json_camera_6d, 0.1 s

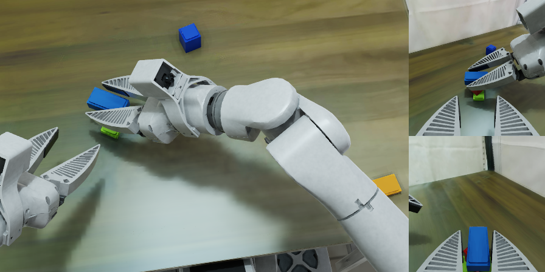R -166 -57 897, -78 -9 62, 38 -86 34, 49. L -197 14 815, 30 -42 86, 92 36 -15, 60. Camera 882, 0 -37 -93
{"right": {"position": [-0.166, -0.057, 0.897], "rotation": [-0.504, -0.502, -0.703, 0.377, -0.860, 0.344], "gripper": 0.049}, "left": {"position": [-0.197, 0.014, 0.815], "rotation": [0.245, -0.834, -0.495, 0.921, 0.359, -0.148], "gripper": 0.060}}

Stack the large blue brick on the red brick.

{"right": {"position": [-0.166, -0.057, 0.897], "rotation": [-0.503, -0.502, -0.704, 0.377, -0.860, 0.344], "gripper": 0.052}, "left": {"position": [-0.197, 0.014, 0.816], "rotation": [0.246, -0.835, -0.493, 0.922, 0.359, -0.147], "gripper": 0.062}}
